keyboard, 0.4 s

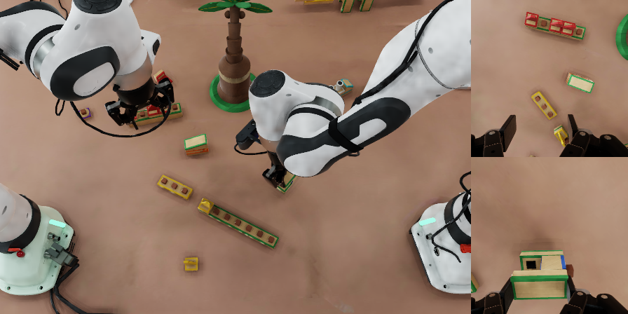R 120 963 366, 21 97 -15, 64 -2 76, 63. L -208 789 436, 1 100 -2, 89 0 45, 65. Camera 1048, -2 92 40, 100 2 0

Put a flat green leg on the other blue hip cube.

R> a23 f5 s1 q3 x40 L> r1 x1
